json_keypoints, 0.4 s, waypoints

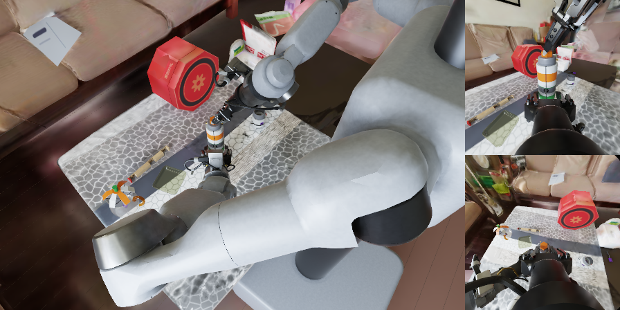R 459 -18 291, 57 8 -82, 14 -99 0, 27. L 459 -15 155, 58 -67 -46, -75 -66 0, 56. Camera 28 449 992, 36 -46 -82, -79 -62 0
{"right": {"points": [390.8, -27.7, 389.4, 455.3, 5.5, 290.9, 461.9, -41.3, 290.8]}, "left": {"points": [389.5, 65.5, 210.5, 430.7, -39.8, 155.2, 488.1, 10.0, 155.1]}}

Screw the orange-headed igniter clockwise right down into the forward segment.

{"right": {"points": [388.7, -26.6, 390.3, 451.2, 20.1, 292.0, 461.9, -52.9, 291.7]}, "left": {"points": [389.5, 65.4, 210.5, 446.3, -26.3, 155.2, 472.5, -3.5, 155.2]}}
